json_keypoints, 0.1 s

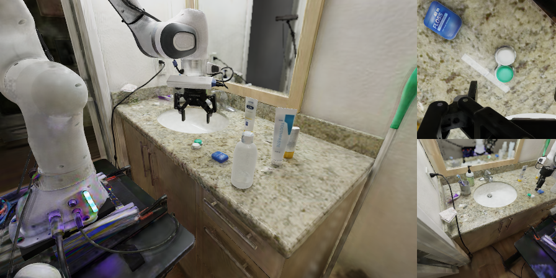R 401 -60 102, 0 0 -100, -51 86 0, 89. Camera -77 -568 386, 65 61 -45, 68 -73 1
{"arm": {"points": [400.4, -60.3, 221.6, 428.3, -107.0, 101.6, 373.3, -13.3, 101.6]}}

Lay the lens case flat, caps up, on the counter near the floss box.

{"done": true}
